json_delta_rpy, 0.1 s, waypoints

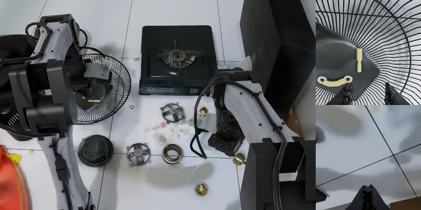R 229 -170 99, -15 -21 -97, 88 -47 -3, 6. L 390 266 87, -3 -12 -99, -99 -13 5, 35. Camera -96 -17 779, 55 7 -83, 12 -99 0

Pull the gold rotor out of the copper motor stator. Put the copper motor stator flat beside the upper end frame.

{"right": {"position": {"x": 15.4, "y": 42.9, "z": -12.3}, "rotation": {"roll": -0.5, "pitch": -2.1, "yaw": 18.3}, "grip": 0.00}, "left": {"position": {"x": 12.6, "y": -0.3, "z": -20.1}, "rotation": {"roll": -2.5, "pitch": -3.1, "yaw": -1.2}, "grip": 0.34}}
